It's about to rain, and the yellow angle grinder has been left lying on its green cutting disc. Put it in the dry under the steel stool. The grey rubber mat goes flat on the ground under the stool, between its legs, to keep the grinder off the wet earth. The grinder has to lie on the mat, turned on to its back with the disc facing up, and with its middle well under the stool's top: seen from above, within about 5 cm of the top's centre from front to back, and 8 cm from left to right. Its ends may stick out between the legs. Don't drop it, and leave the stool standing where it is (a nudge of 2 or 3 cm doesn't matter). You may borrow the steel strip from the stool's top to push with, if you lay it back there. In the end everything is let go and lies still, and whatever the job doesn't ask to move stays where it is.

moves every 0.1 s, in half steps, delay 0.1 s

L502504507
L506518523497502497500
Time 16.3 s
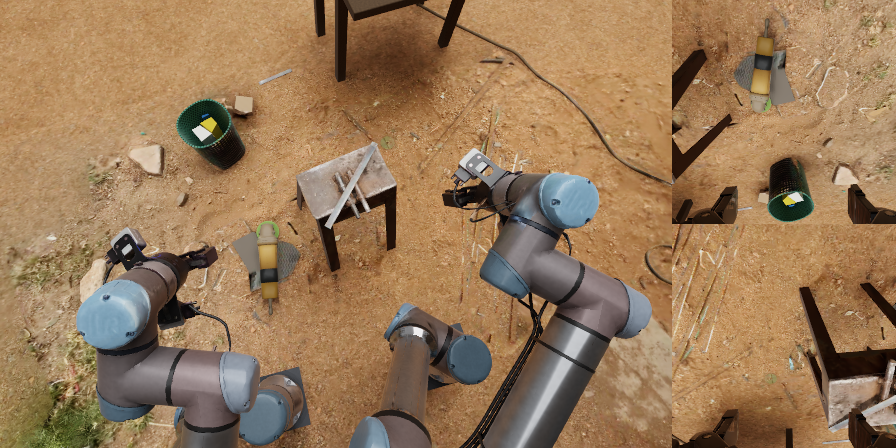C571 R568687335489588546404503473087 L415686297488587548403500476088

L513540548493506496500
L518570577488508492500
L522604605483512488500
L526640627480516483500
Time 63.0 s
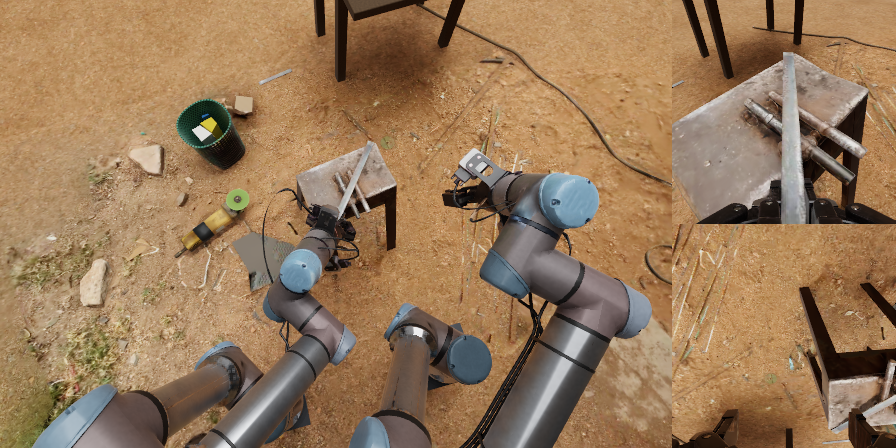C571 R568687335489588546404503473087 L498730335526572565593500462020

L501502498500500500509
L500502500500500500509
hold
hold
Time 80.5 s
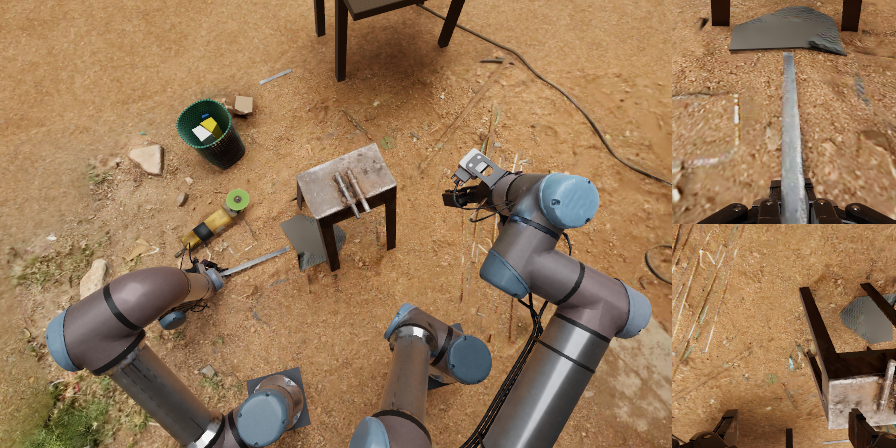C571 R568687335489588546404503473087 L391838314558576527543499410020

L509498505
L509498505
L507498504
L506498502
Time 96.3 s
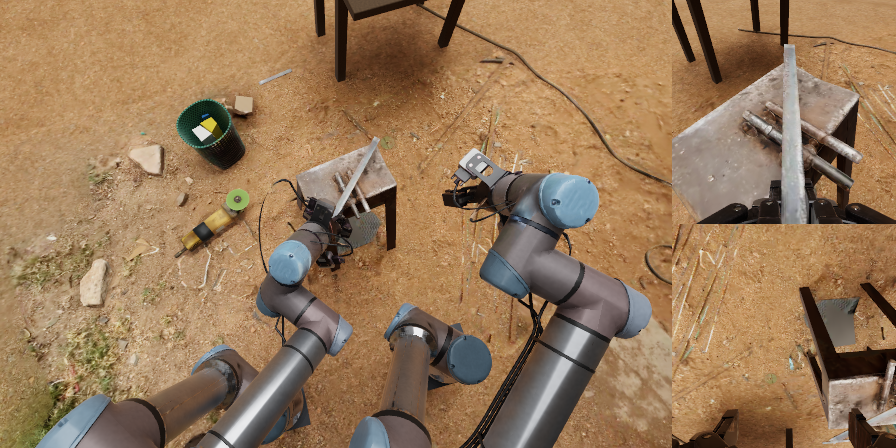C571 R568687335489588546404503473087 L496727336531572562589500455020

L498516501
L496514501498500501490
L496514499
L496514499
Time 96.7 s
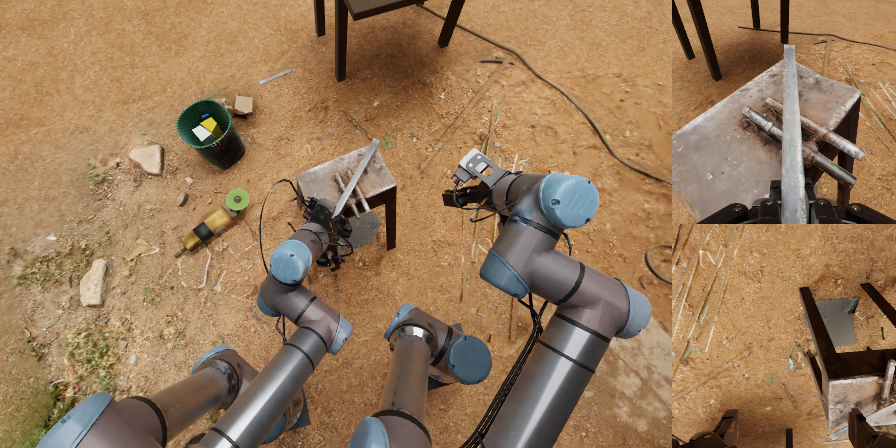C571 R568687335489588546404503473087 L496728336531573561590500455020

L498514499
L498514499498500501490
L498512501
L498512501
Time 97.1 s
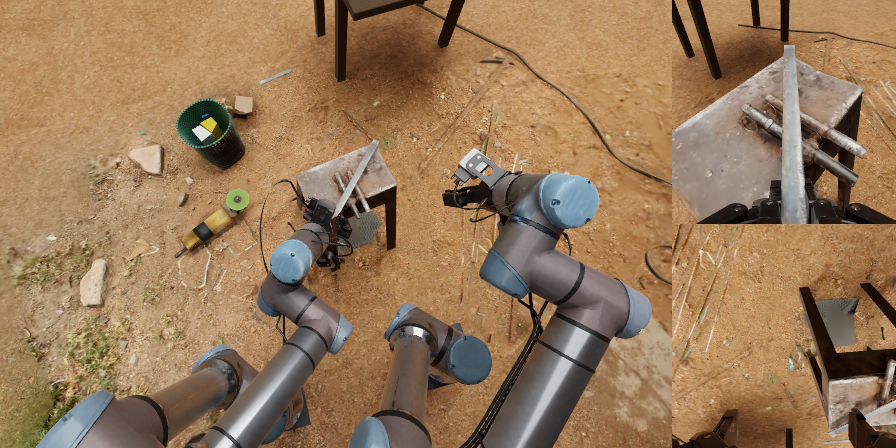C571 R568687335489588546404503473087 L496729336530573561589500455020

L498512501
L498512501
L498512501498500501490
L498512499
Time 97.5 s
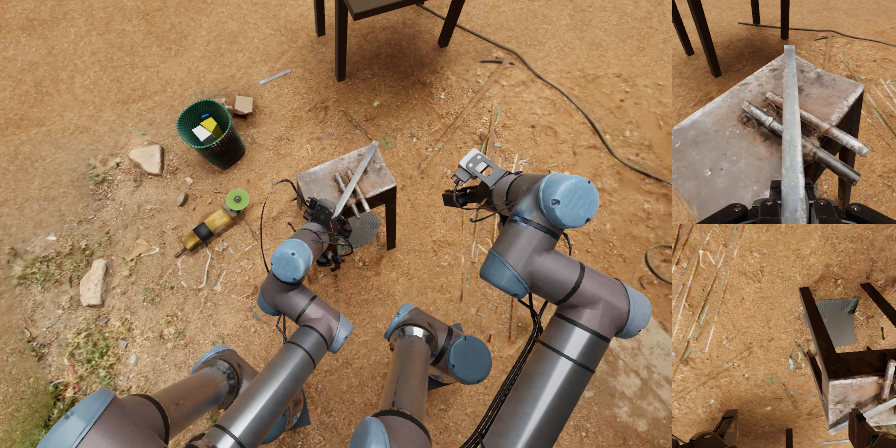C571 R568687335489588546404503473087 L496730337530574560590500455020

L498510499498500501515
L498508499498500501515
L498506499498500501515
L498504499500500500515
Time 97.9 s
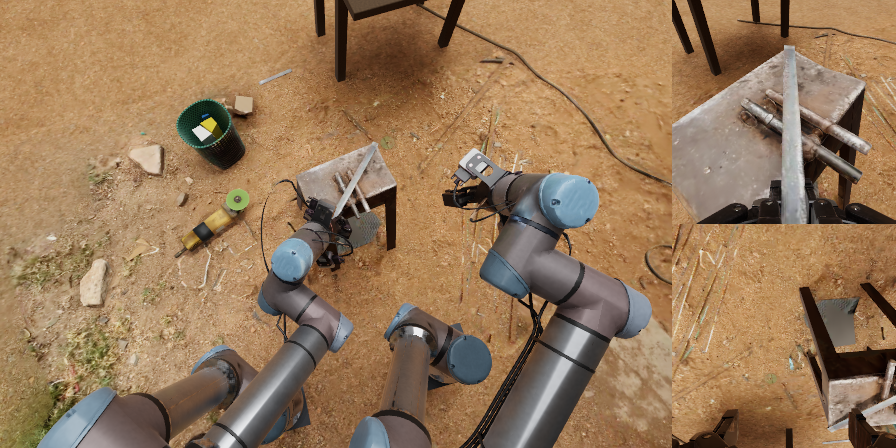C571 R568687335489588546404503473087 L496731336530575560590500455020

L498504501500500500515
L498504499
L498504499
hold
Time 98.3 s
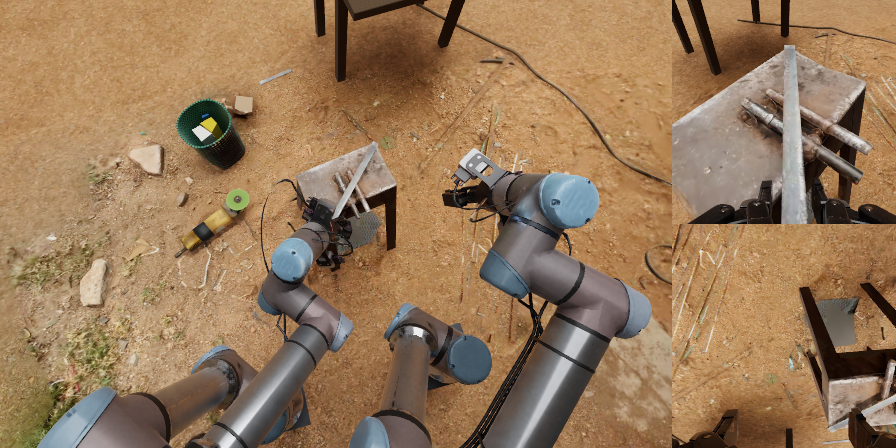C571 R568687335489588546404503473087 L496731337530574560590500455035

hold
hold
hold
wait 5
L496490493500500500540
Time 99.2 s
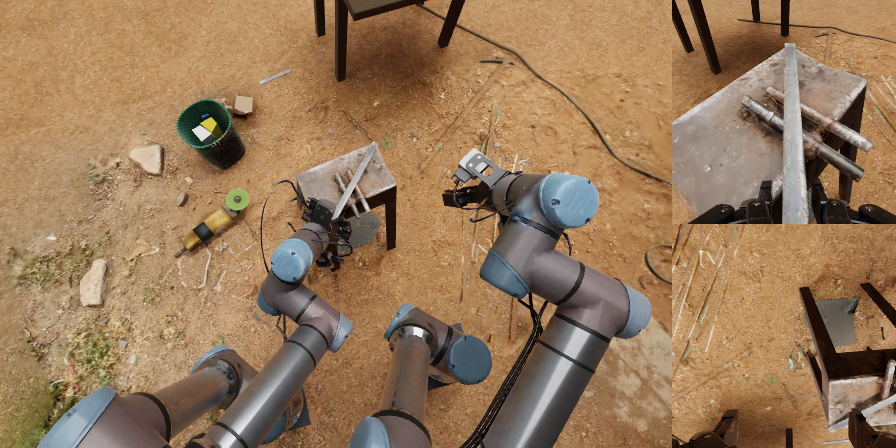C571 R568687335489588546404503473087 L496732336530575560590500455035

L494480486500500500540
L489472480500500500540
L489466476500500500540
L487464473500500500540
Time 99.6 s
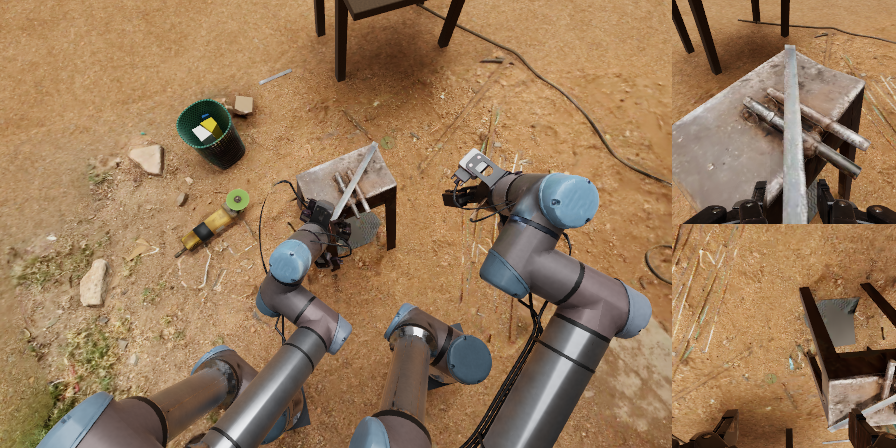C571 R568687335489588546404503473087 L495729335530575560590500455058

L486464471500500500529
L486464471500500500514
L486464471500500500513
L489472476500500500508
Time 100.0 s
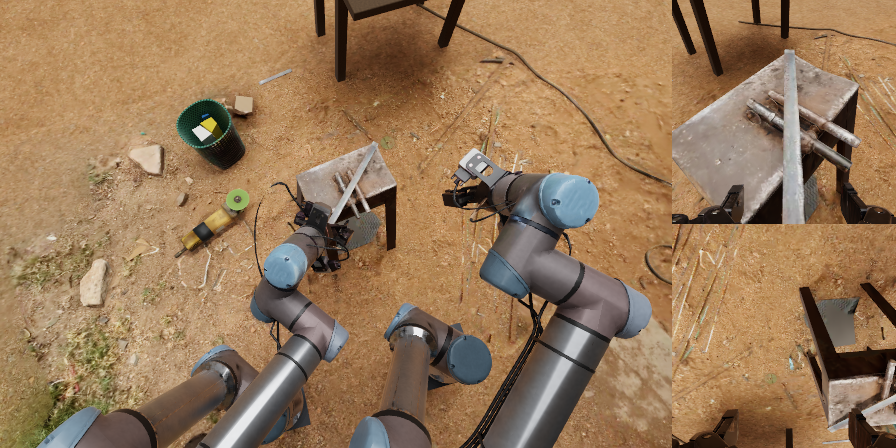C571 R568687335489588546404503473087 L493725331530575560589500455086

L493480483
L495488490
L497494495
L499496498
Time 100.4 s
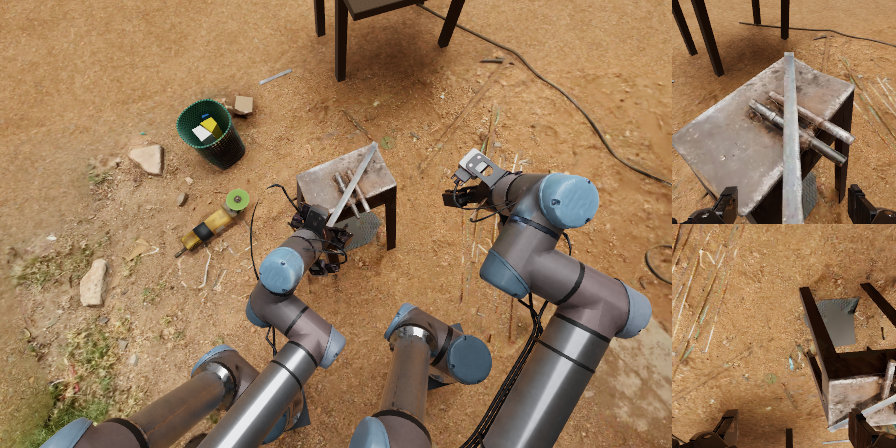C571 R568687335489588546404503473087 L492723329530575560589500455087

hold
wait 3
L491496503499502502500
L463484512498506506500
L425466519497512510500
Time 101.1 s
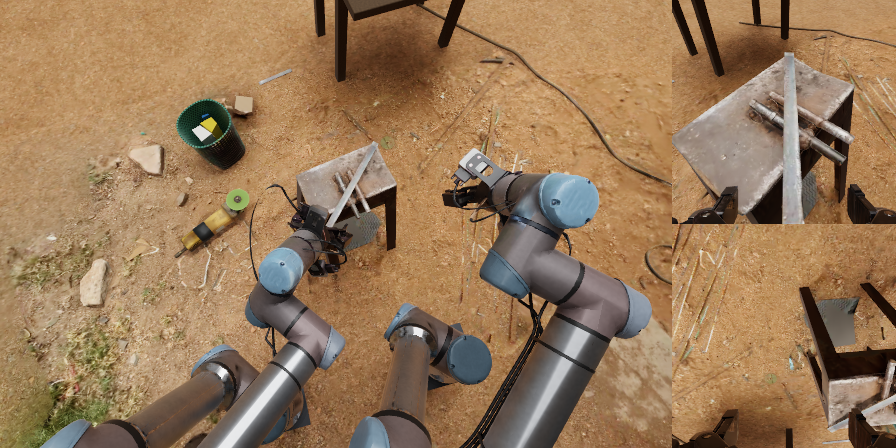C571 R568687335489588546404503473087 L492722329530575559589500455087

L393450521496516511500
L376440521496518511500
L389444514498516508500
L420460509498512506500
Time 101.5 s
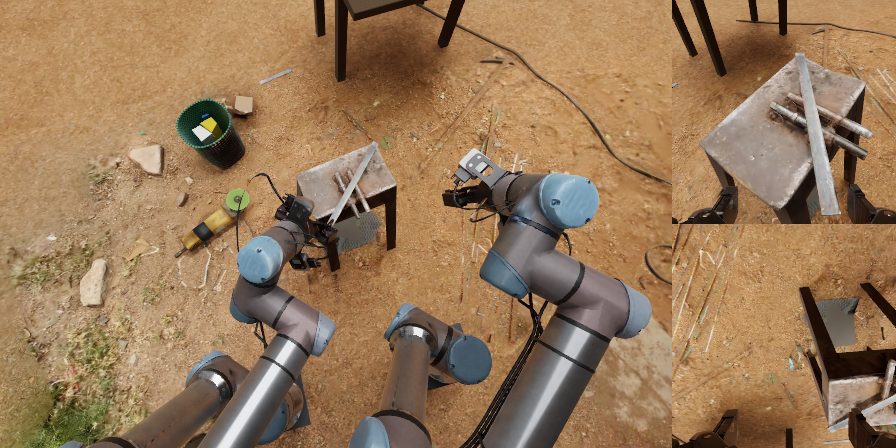C571 R568687335489588546404503473087 L479716332530577556586504449087

L448474505499508502500
L472486502
L485494502
L494498500
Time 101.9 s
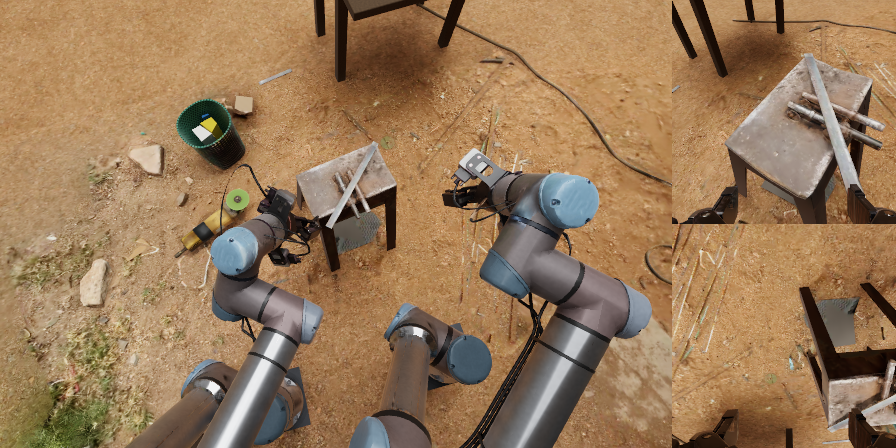C571 R568687335489588546404503473087 L474713333531577555584504447087

hold
hold
hold
hold
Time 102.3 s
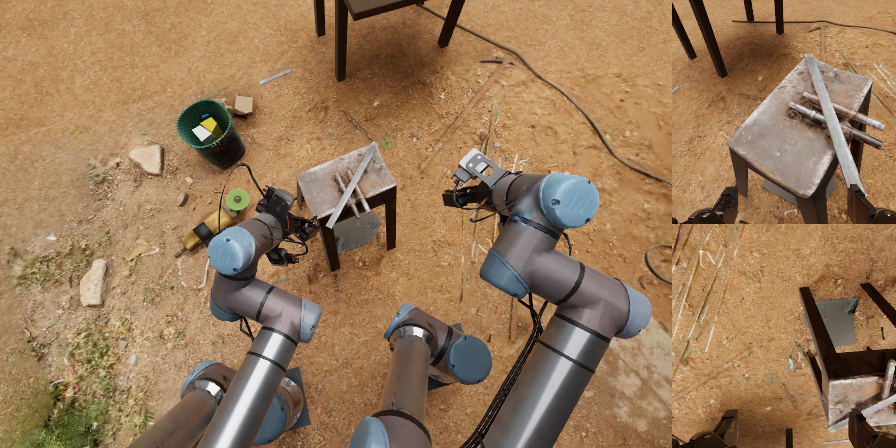C571 R568687335489588546404503473087 L473713333531577555584504446087

hold
L498504506499500502500
L487514521499502504500
L471530546495504509500
L450554575492506512500
L424580604489510515500
L394612628488514517500
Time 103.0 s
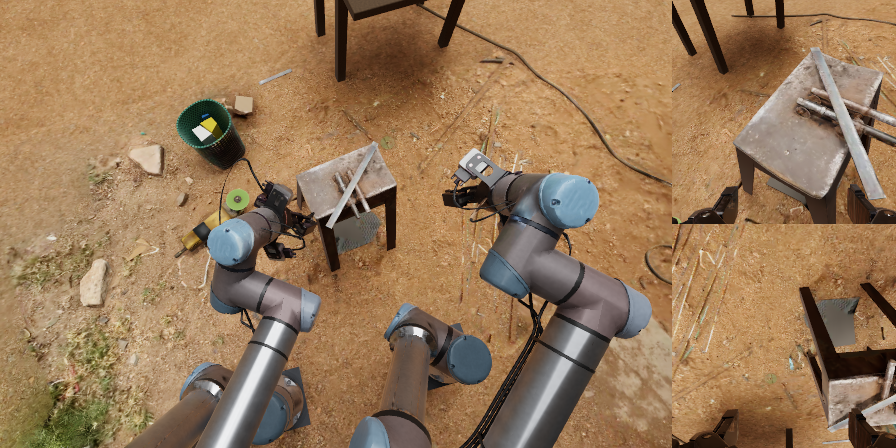C571 R568687335489588546404503473087 L469717339529580553583506445087

L359644647486516517500
L381620616490514512500
L352648620488516511500
L322676617487516509500
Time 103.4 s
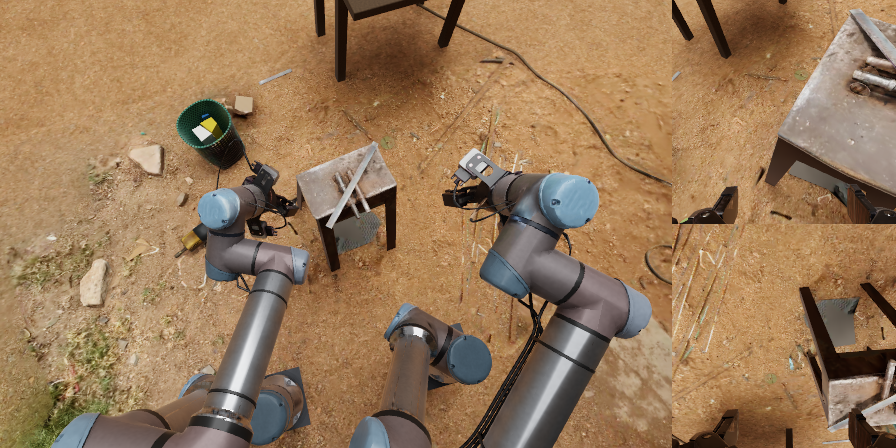C571 R568687335489588546404503473087 L455733354527584547579509439087

L351646590490514505500
L316682588491514503500
L361638558493512502500
L324676555494512500500
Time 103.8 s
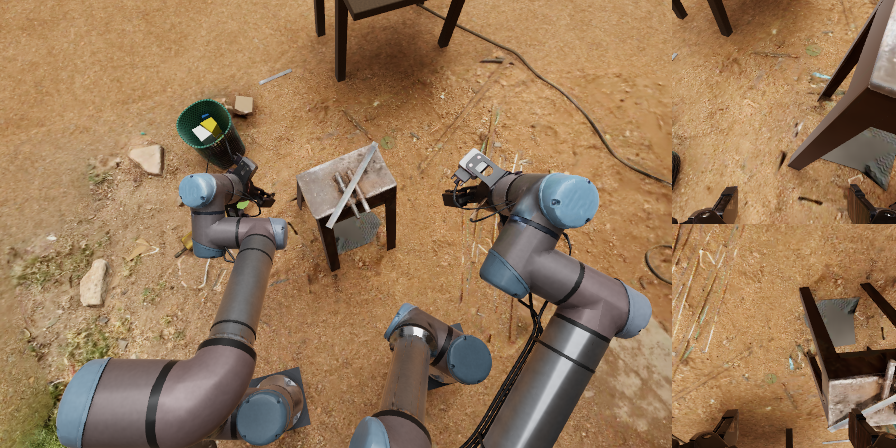C571 R568687335489588546404503473087 L435752366527587541575507434087

L291712540492514498500
L325678530494512498500
L300708512495512494500
L353656503499510496500
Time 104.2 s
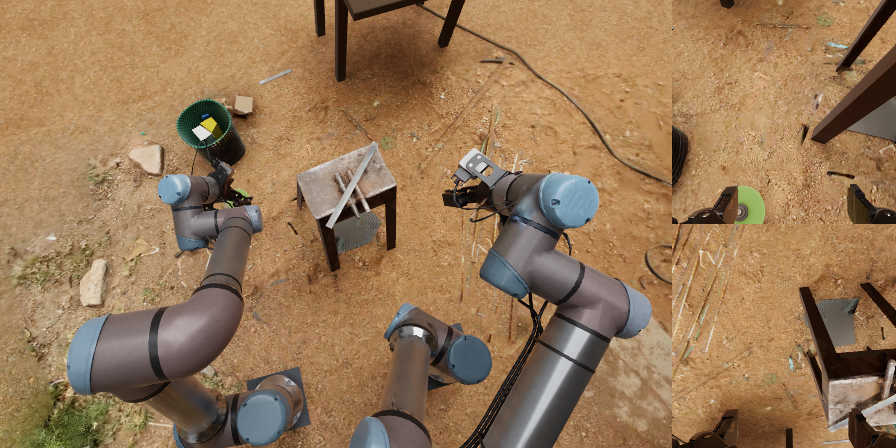C571 R568687335489588546404503473087 L413774371530588537571505430087

L333682486500510494500
L321702470502510492500
L356664470502508494500
L352676457502508494500
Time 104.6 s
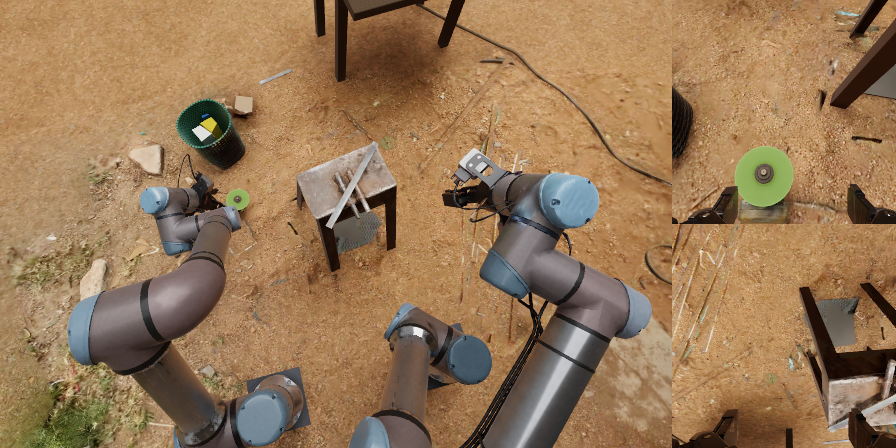C571 R568687335489588546404503473087 L393796369534587535568503427087

L363668448504506493500
L377656445504506493500
L401626453504504495500
L435586465
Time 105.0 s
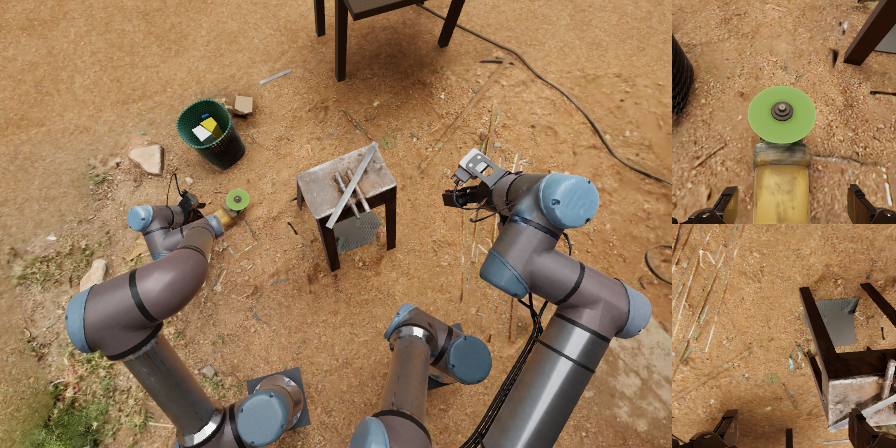C571 R568687335489588546404503473087 L377815364537586536566502425087

L462550480
L480526490
L491512495
L496506499
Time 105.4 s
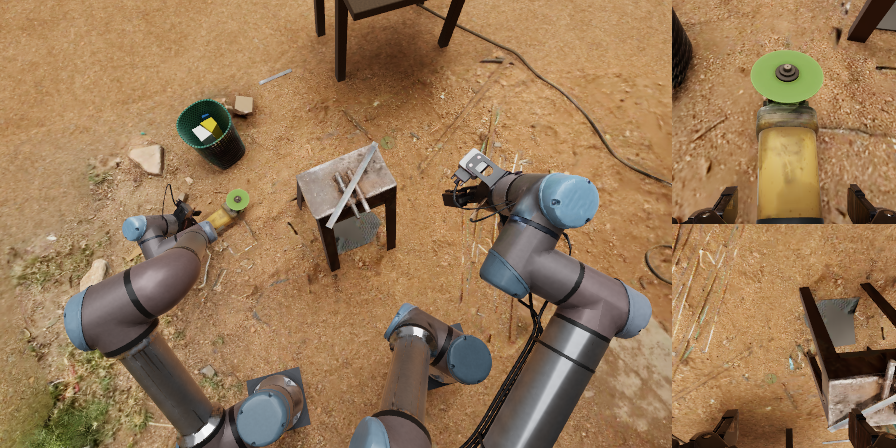C571 R568687335489588546404503473087 L372821361538585536566502425087

hold
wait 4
R515500507500504500500
R554502523498512501500
R618504545498526501500
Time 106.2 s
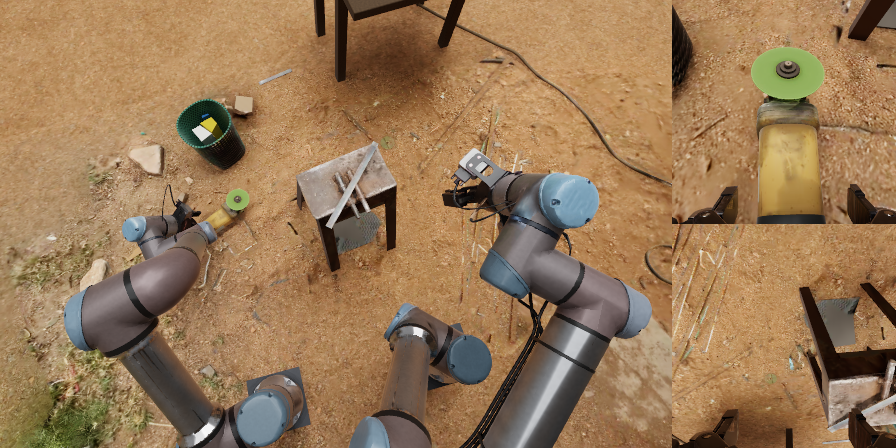C571 R569687336489588546404502473087 L372822361538585536566502425087

R694506562495542503500
R772512567494556505500
R733512553494548505500
R782518535494556506500
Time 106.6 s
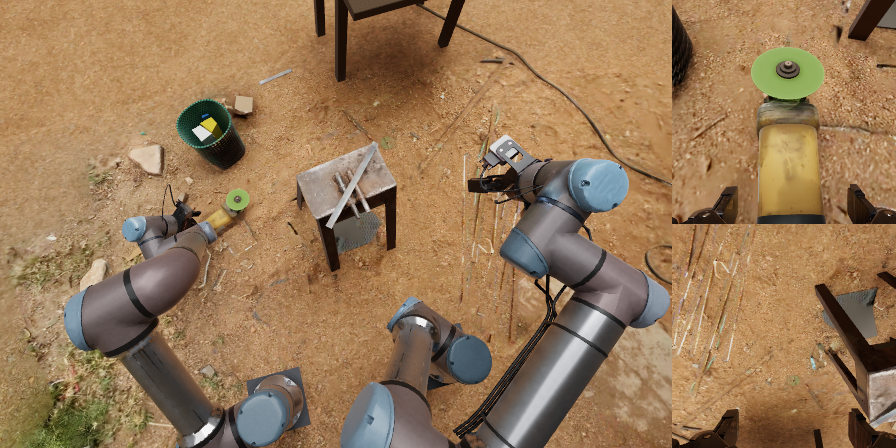C571 R592688343496589546400501491087 L372822361538585536566502425087

R712516519494542505500
R764524498494550505500
R703520493497538503500
R755528467496548505500
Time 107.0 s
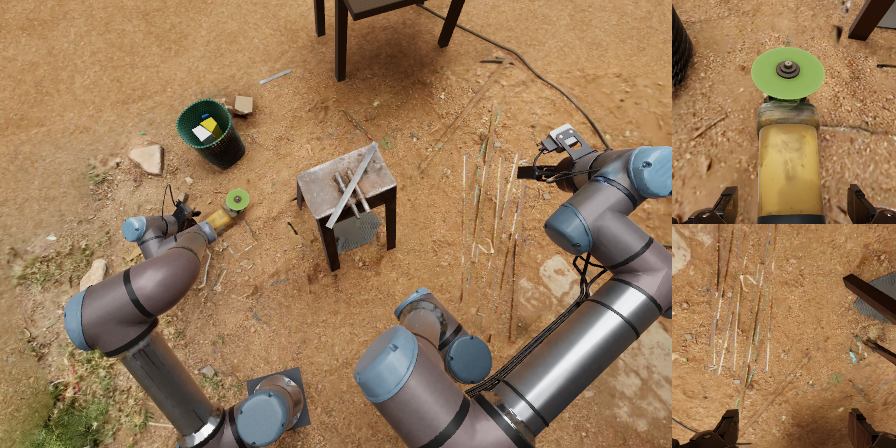C571 R621690345503590543401498510087 L372822361538585536566502425087

R788536442496554507500
R737532445496544505500
R745536425496546505500
R720536417496542505500
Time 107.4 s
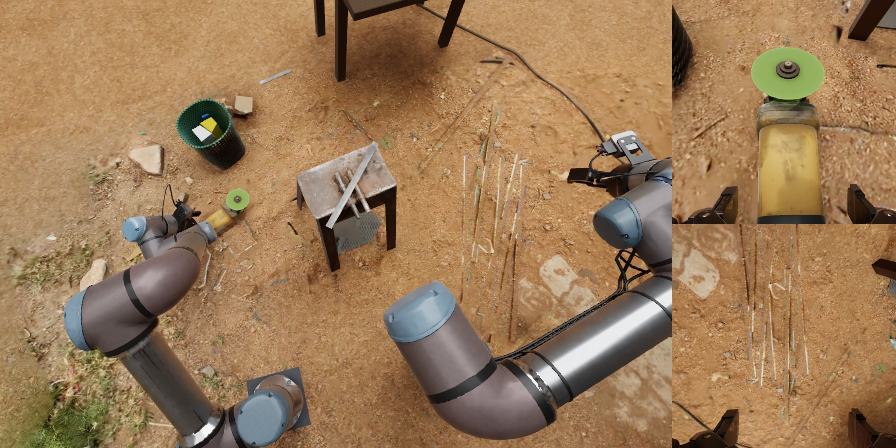C571 R651694340509591541405496530087 L372822361538585536566502425087

R683532422497536503500
R629522441499526504500
R579514461499516502500
R542508479499508502500
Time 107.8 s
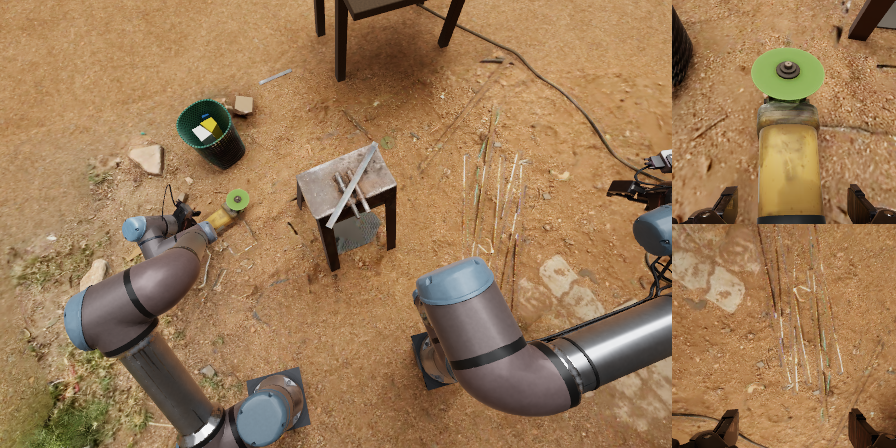C571 R671698332513591538410495543087 L372822361538585536566502425087

R522502490
R510500495
R505500497
hold
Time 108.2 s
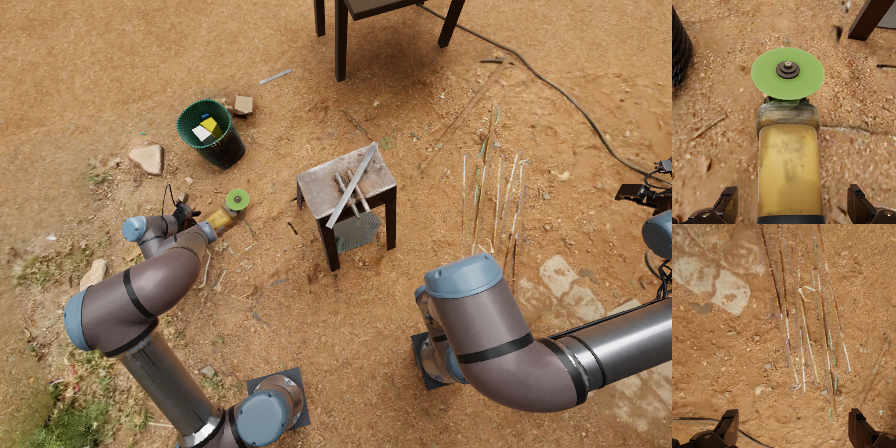C571 R674698330513592538410495544087 L372822361538585536566502425087

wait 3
L503510503
L508522507498500501500
L511532512
L514542515497498503500
L516544517
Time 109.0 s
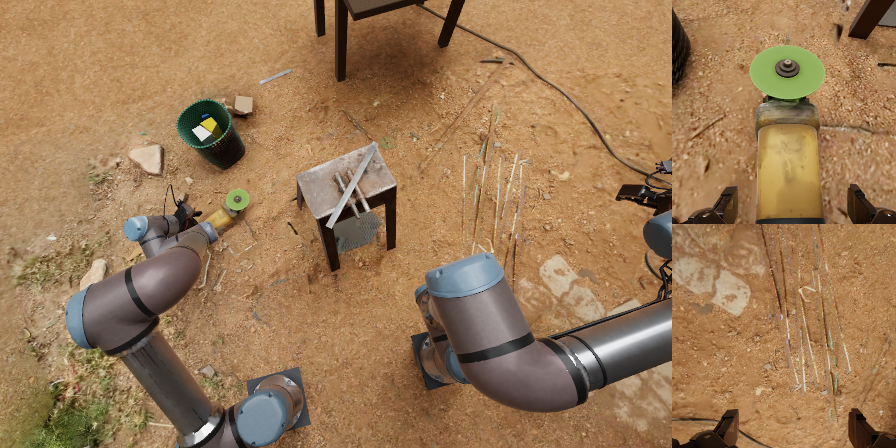C571 R674698330513592538410495544087 L373824362537586535566502425087

L514540515
L514540515497498503500
L514540515
L516542517495498503500
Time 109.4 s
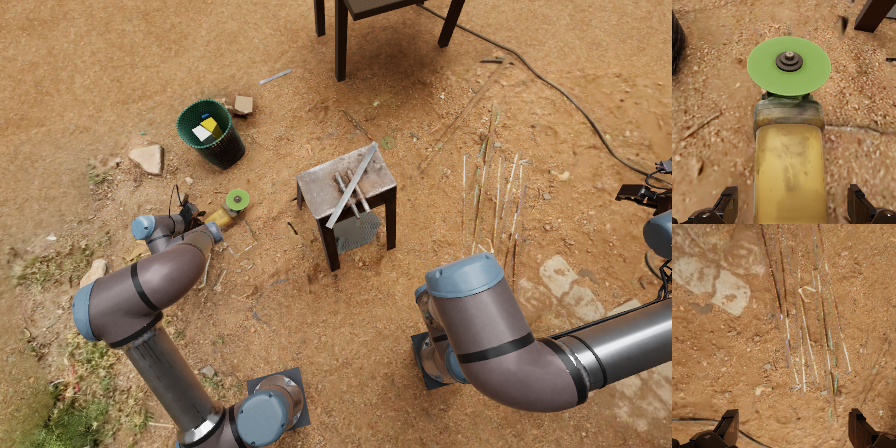C571 R674698330513592538410495544087 L375829364536587535567502425087

L516544517
L517546518495498503500
L514540515
L511530512497498503460
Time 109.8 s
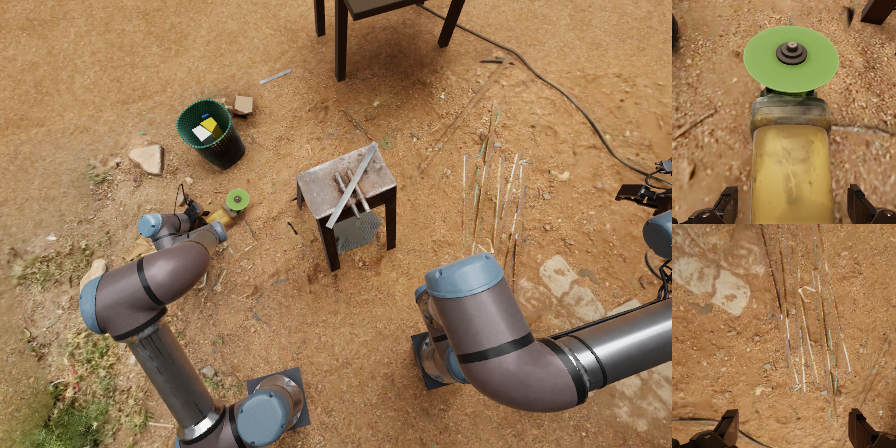C571 R674698330513592538410495544087 L377834366535588533567501426087

L506520508499498502460
L503512505499498502460
L501508502
L501506502500500500460
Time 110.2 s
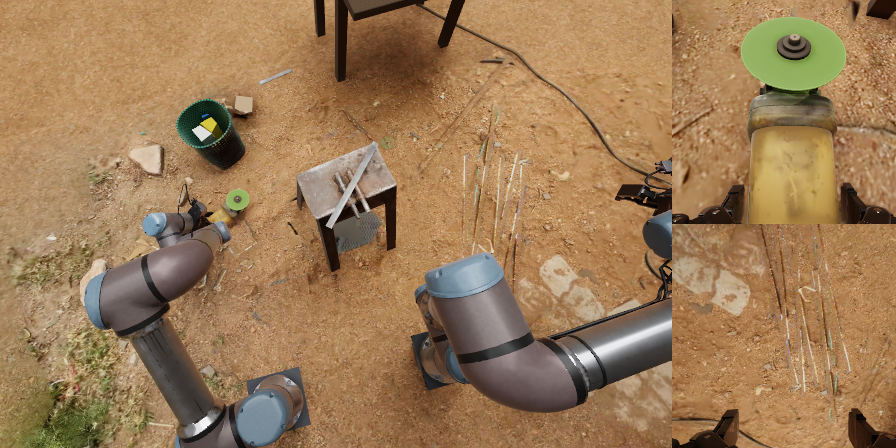C571 R674698330513592538410495544087 L378836366534588533568502426068

L502504501500500500460
L502504501500500500460
L502504501500500500460
hold
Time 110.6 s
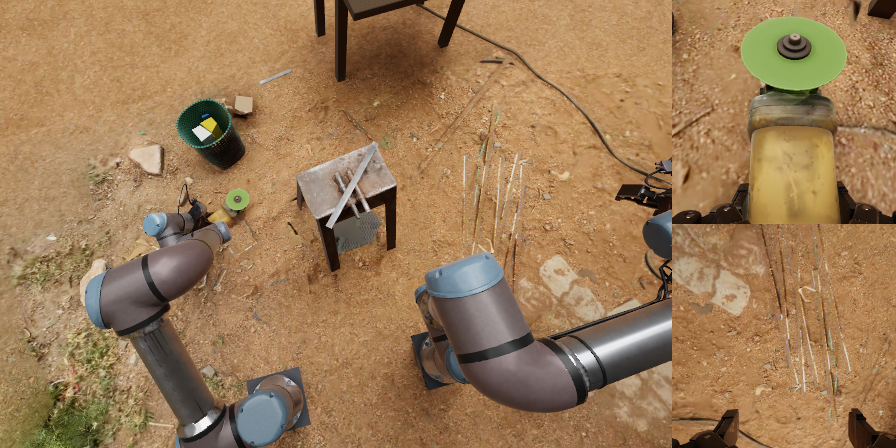C571 R674698330513592538410495544087 L378836366534588533568502426068

L500500500
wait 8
L500488500
L500476500
L500464500
L500452500
L499442504
L499440504
L499440504
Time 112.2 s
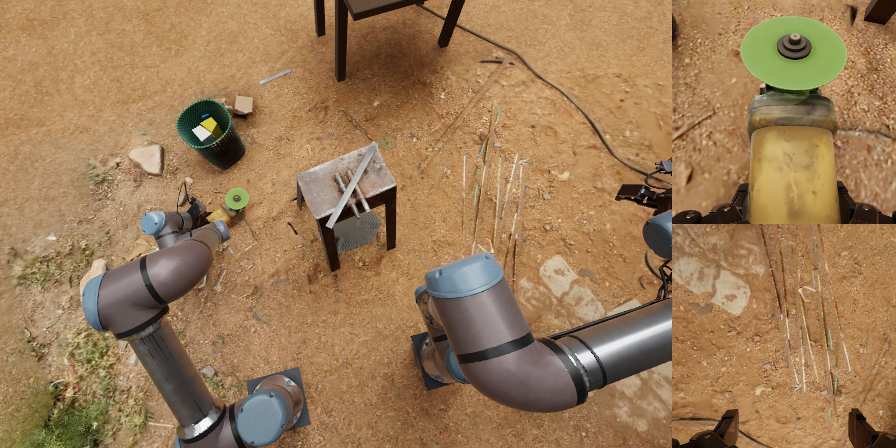C571 R674698330513592538410495544087 L378831366534588533568501426068

L499440504
L499452504
L499464504
L499476504
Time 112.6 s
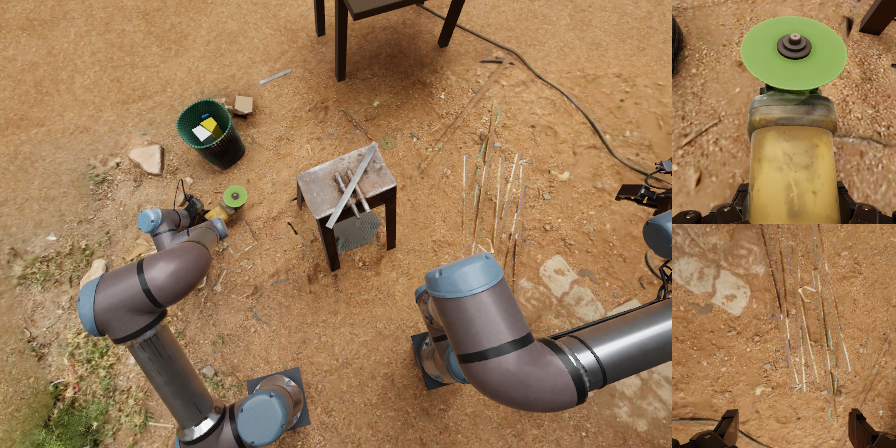C571 R674698330513592538410495544087 L378826366534588533568501426068

L499484504
L499488504
L499492502
hold
